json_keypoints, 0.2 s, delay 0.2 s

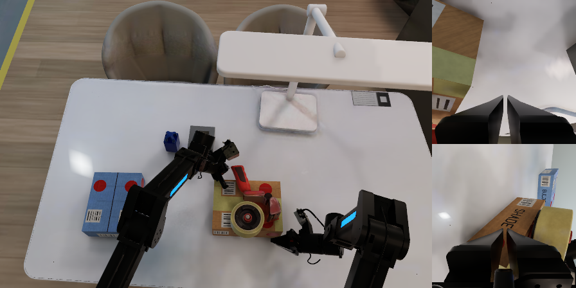R 313 -191 67, 16 85 -50, 11 49 86, 0. L 551 -41 72, 25 -54 -80, 90 44 -1, 0. Camera 67 -26 1104, 49 2 -87, 3 -100 -1
{"right": {"points": [294.1, -292.8, 127.0, 311.9, -195.7, 58.0, 314.0, -185.8, 75.3]}, "left": {"points": [521.0, 24.8, 167.6, 560.2, -36.3, 71.4, 542.2, -45.0, 71.7]}}

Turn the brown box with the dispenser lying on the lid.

{"right": {"points": [322.0, -298.8, 123.2, 340.2, -201.5, 54.6, 342.4, -191.7, 72.1]}, "left": {"points": [489.7, 34.8, 164.1, 529.4, -26.4, 68.3, 511.4, -35.2, 68.6]}}
